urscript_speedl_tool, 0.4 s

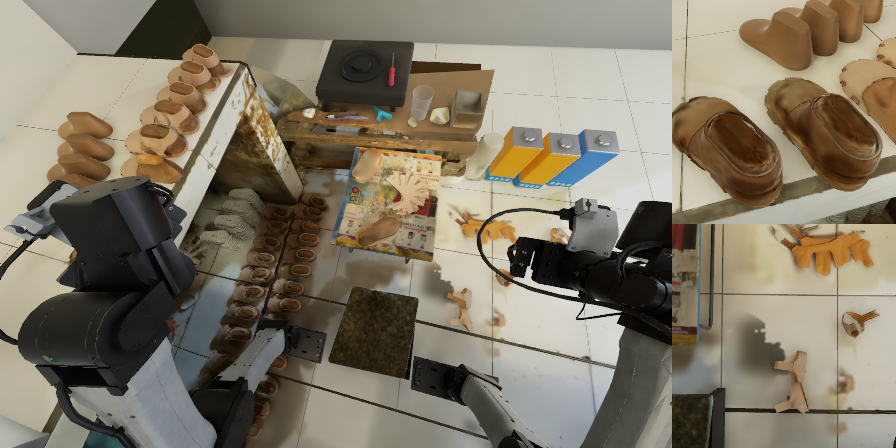R 326 480 114, 10 89 45, 97 0 -22, 98. L -361 308 129, -82 36 45, 48 1 88, 97. Camera 1036, -10 92 37, 99 11 0

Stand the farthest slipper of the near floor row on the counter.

speedl(in_tool([0.000, 0.000, 0.000, 0.00, 0.00, 0.00]), a=5) # right
rq_move(0) # right
speedl(in_tool([0.000, 0.000, 0.000, 0.00, 0.00, 0.00]), a=5) # left
rq_move(0) # left
